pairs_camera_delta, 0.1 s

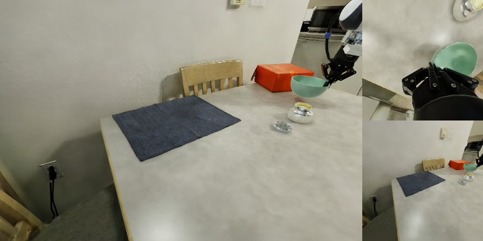R 654 -159 780, -14 81 57, -95 -28 16, 4. Camera 360, -1 -86 -51

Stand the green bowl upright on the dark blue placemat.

position x=+3 y=-40 z=-38 rotation rx=-1.8 ry=+0.6 rz=-0.7 grip=-4
